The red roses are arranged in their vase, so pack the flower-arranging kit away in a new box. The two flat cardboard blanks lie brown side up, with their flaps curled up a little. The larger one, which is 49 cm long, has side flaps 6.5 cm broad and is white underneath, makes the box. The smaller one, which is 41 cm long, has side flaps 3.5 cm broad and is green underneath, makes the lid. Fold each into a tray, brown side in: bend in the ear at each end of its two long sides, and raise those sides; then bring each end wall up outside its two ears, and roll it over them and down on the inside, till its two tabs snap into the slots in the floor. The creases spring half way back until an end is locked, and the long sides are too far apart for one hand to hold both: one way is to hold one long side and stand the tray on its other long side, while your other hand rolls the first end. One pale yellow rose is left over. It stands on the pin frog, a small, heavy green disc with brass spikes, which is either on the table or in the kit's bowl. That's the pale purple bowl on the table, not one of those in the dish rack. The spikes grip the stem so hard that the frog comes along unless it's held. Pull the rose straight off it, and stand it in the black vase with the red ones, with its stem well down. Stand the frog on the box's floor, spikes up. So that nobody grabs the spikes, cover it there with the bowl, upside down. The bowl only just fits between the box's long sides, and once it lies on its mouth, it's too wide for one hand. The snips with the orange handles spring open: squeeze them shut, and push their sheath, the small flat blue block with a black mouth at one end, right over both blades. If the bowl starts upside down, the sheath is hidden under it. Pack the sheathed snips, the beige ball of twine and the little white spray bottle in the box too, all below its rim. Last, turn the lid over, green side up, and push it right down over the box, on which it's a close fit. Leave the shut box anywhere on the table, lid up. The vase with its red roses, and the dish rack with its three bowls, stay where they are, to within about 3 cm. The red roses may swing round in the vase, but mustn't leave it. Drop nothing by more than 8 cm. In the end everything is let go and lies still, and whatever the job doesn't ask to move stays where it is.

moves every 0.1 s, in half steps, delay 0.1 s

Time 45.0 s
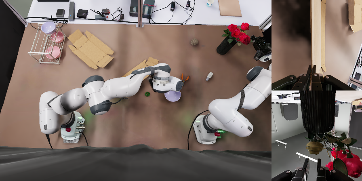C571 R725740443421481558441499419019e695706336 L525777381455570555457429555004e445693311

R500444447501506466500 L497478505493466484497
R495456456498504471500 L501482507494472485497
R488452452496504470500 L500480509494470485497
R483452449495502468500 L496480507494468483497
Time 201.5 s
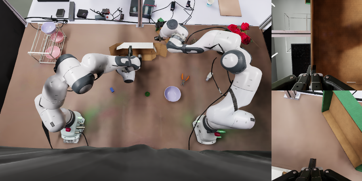C571 R549773460494592538598499518000e632675353 L486768443502519598499598481004e421667331

R491500479 L498518471487498502496
R494484458 L498518471487498502496
R495482435502500501499 L498518471487498502496
R500478415504500500499 L498518471487498502496
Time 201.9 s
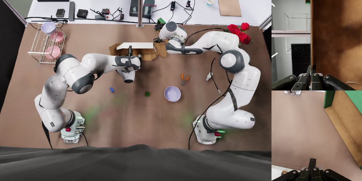C571 R547775458492593537598501518000e631676354 L486768443503519598499598481004e421667331

R506478428 L498518471487498502496
R511480428508498498499 L495518472487498502496
R509484431511498497499 L494518474487496502496
R505488434513498498499 L494518474487496502496
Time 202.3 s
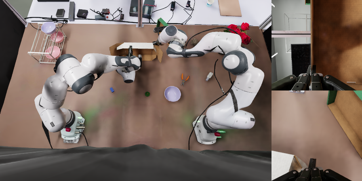C571 R545773450491592539598502518000e632670350 L487768443503520598499598480004e421667331

R508492445508498498499 L494518474487496502496
R507492451508498498499 L494518474488496500496
R504492461511498497499 L493518475488496500496
R502492467513500498499 L493518475488496500496
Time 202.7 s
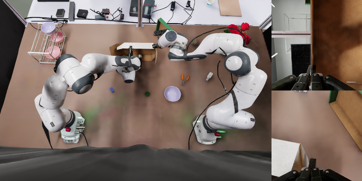C571 R544773444490590543598502518000e632666347 L487768443503520598499598480004e421667331

R501492469513500498499 L493518475488496500496
R500490470513500498499 L493518475488496500496
R499488474513500498499 L493518475488496500496
R497486473514498499499 L493518475488496500496
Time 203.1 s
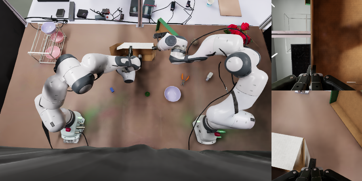C571 R543774440490588546598502518000e631664345 L487768443503520598499598480004e421667331

R498486478513498498499 L493518475488496500496
R503486483508498498499 L493518475488496500496
R507486488506500497499 L493518475488496500496
R507484492505500496499 L493518475488496500496
